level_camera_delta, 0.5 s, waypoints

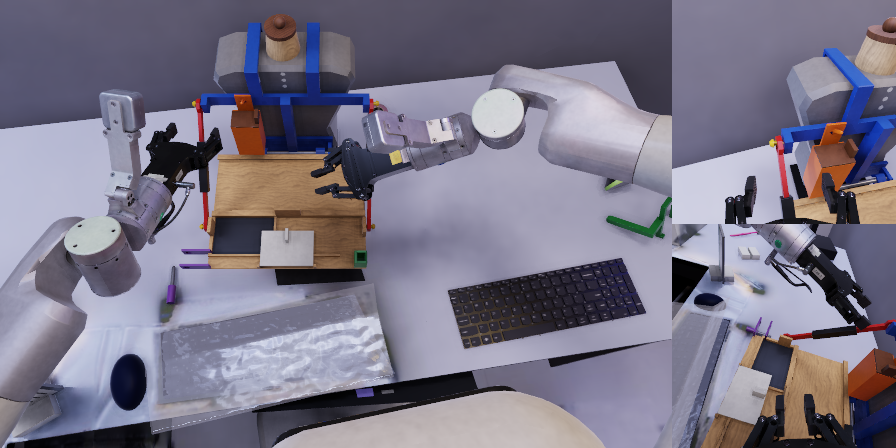R -18 604 325, -89 45 -10, -23 -26 94, 19. L -223 608 408, 18 36 91, 98 -7 -17, 64. Camera 848, 0 92 39, 100 0 0

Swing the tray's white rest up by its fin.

R470531488530449462501 L501500500500500500501
